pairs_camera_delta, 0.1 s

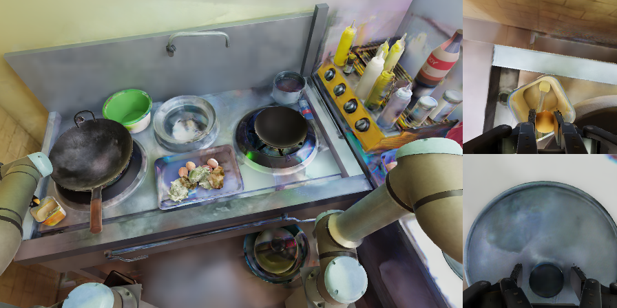R 865 323 912, 2 57 82, -56 -67 48, 60. L -749 180 1036, 2 56 83, -34 -77 54, 23. Camera 1085, -2 -56 -83

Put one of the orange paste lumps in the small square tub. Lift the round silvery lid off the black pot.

R: position x=+0 y=-2 z=-3 rotation rx=+0.0 ry=+0.2 rz=-0.2 grip=-1 | L: position x=-3 y=+24 z=+33 rotation rx=+0.1 ry=+6.8 rz=+10.0 grip=-1
